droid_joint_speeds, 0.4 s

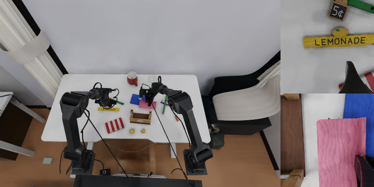R joints 23 145 -99 19 40 -74, 431 -57 63, 6 26 -96, 99 -10 3, 4. L joints -12 120 -61 7 26 -17, 367 226 109, 16 -2 -99, -6 -100 1, 29. Camera -135 -16 1090, 52 1 -85, 1 -100 -1

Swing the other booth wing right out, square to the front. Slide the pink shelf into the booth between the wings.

[0.11, 0.15, -0.23, -0.06, 0.08, 0.19, 1.00, 0.00, 0.00, 0.00, 0.00, 0.00, 0.00, 0.70]
